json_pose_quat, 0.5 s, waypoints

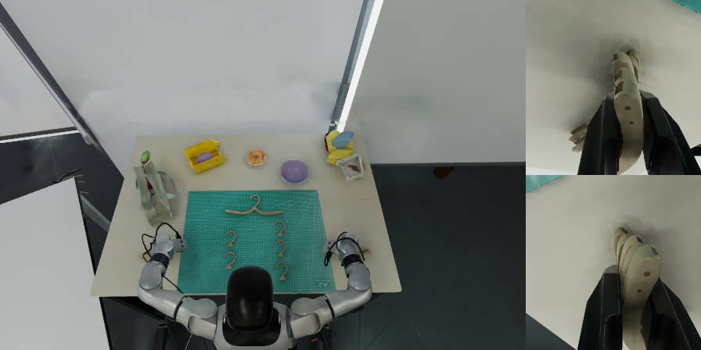R 249 -362 19, -6 -16 -99, 95 -30 -1, 11. L 255 368 18, -9 21 -97, -93 -36 1, 12. Camera -107 -23 1179, 55 -1 -84, -1 -100 0
{"right": {"position": [0.249, -0.362, 0.019], "rotation": [0.045, 0.804, 0.588, -0.073], "gripper": 0.011}, "left": {"position": [0.255, 0.368, 0.018], "rotation": [0.061, -0.819, 0.562, 0.096], "gripper": 0.012}}

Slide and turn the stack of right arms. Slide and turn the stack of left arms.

{"right": {"position": [0.246, -0.356, 0.020], "rotation": [0.036, 0.867, 0.492, -0.075], "gripper": 0.008}, "left": {"position": [0.249, 0.363, 0.019], "rotation": [0.048, -0.876, 0.469, 0.096], "gripper": 0.008}}
